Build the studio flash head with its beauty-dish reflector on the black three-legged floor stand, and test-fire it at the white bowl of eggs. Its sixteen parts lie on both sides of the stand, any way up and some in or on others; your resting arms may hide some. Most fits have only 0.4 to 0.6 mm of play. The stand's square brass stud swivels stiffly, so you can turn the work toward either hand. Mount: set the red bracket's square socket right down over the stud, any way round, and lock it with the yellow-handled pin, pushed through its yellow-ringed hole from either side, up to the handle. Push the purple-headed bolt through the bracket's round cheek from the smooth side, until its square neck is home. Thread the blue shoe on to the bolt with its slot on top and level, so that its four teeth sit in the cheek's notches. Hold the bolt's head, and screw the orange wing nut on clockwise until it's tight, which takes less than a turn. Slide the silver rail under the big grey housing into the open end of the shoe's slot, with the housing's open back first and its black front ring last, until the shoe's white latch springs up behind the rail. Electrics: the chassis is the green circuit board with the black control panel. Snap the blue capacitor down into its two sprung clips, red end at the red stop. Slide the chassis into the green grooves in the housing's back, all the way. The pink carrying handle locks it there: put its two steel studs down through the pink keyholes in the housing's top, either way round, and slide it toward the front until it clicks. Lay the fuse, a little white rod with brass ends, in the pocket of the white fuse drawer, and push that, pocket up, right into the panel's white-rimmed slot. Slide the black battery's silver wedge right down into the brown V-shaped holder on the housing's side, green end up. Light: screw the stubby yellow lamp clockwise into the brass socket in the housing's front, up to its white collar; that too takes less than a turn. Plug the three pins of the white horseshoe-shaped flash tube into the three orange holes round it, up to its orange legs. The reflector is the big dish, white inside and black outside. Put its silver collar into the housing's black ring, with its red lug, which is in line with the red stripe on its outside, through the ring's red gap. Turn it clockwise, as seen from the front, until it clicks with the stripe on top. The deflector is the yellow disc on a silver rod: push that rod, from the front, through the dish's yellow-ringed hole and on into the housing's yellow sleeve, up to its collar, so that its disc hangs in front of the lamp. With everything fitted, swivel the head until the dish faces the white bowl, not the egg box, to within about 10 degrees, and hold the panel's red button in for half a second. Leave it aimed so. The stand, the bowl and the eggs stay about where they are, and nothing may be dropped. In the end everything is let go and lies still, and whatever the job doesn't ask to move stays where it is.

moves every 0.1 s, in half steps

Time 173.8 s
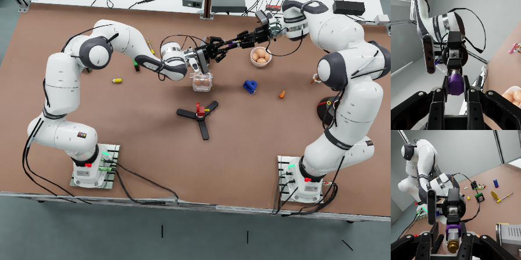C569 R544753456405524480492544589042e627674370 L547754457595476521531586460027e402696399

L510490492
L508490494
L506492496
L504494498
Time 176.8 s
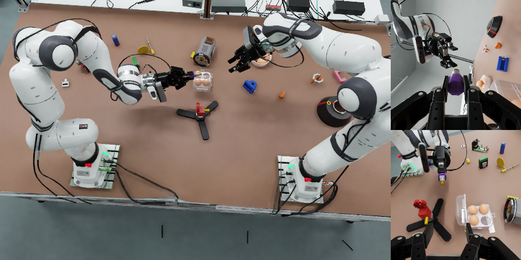C569 R540762428428568487502522598060e627657340 L499765418599489513514596476027e382668380

R477520431511498478500 L448514444514504505490
R475522431511498478500 L448518442514502505490
R471526425511498476500 L443524436516502505490
R477520437509500480500 L452516448514502503490
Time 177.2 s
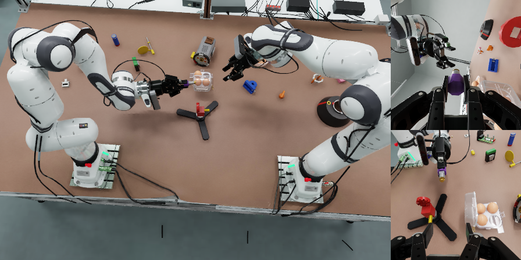C569 R534766419434574488502518598060e626656336 L492770410599491511511597480027e381667379

R475522435511498480500 L454522446516504503490
R473524435511498478500 L454526446516504503490
R469528429513498475500 L451534438518504505490
R476518445511498482500 L462524456514502501490
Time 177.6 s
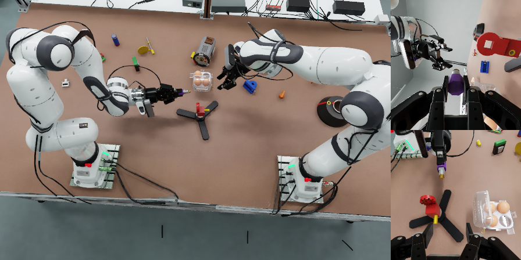C569 R528771410441580489502514599060e624656334 L486776401599495509507599485027e380667379

R474522443511498482500 L470526457514502501490
R472526445511498480500 L478528459514502501490
R465534439513498475500 L480536455514504501490
R472526453511498480500 L489530466512502500490
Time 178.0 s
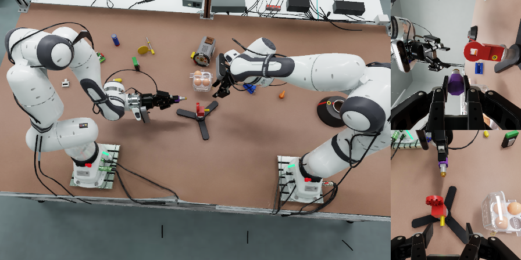C569 R523775401449585492502511599060e622656332 L482780394600497507503599490027e379668380

R466534453511496480500 L499536466512502500490
R462544458513496477500 L509542466514504501490
R465546465511496478500 L515542465514504501490
R456554464513496477500 L529542471514506503490
